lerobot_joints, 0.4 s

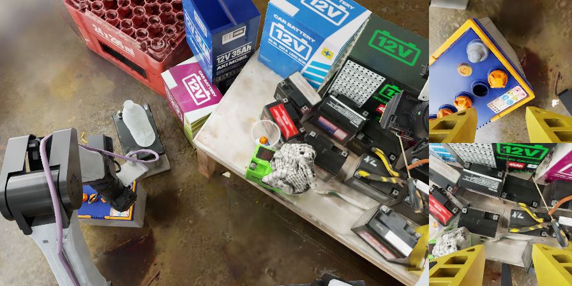R joints -25 84 88 -69 0 0, 301 -351 324, 37 -17 -92, -42 -91 0, 38. L joints 6 131 50 -11 0 49, 286 244 -64, -2 0 -100, -68 -74 1, 40. Camera 69 0 892, 35 -2 -94, -6 -100 0
{"right_j1.pos": -25.4, "right_j2.pos": 84.4, "right_j3.pos": 87.8, "right_j4.pos": -69.5, "right_j5.pos": -0.5, "right_j6.pos": -0.2, "right_grip.pos": 40, "left_j1.pos": 6.3, "left_j2.pos": 130.6, "left_j3.pos": 50.3, "left_j4.pos": -10.5, "left_j5.pos": -0.1, "left_j6.pos": 49.3, "left_grip.pos": 42}

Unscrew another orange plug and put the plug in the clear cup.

{"right_j1.pos": -25.4, "right_j2.pos": 84.4, "right_j3.pos": 87.8, "right_j4.pos": -69.5, "right_j5.pos": -0.5, "right_j6.pos": -0.2, "right_grip.pos": 39, "left_j1.pos": 6.8, "left_j2.pos": 132.9, "left_j3.pos": 51.6, "left_j4.pos": -9.6, "left_j5.pos": -0.1, "left_j6.pos": 49.7, "left_grip.pos": 42}
